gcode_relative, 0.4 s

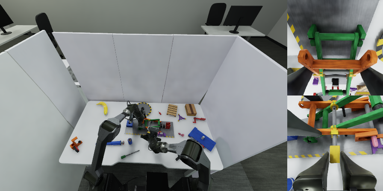R 310 1 56, 67 18 -72, -2 -97 -26, 19. L 413 41 64, -2 -41 -91, 100 -4 -1, 88. Camera -95 19 944, 68 4 -73, 5 -100 0

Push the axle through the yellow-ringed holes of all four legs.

T1 G91 G1 X9.9 Y0.4 Z0.1 A0.0 B0.0 C0.0 S6.2
T2 G91 G1 X0.0 Y0.0 Z0.0 A0.0 B0.0 C0.0 S76.0
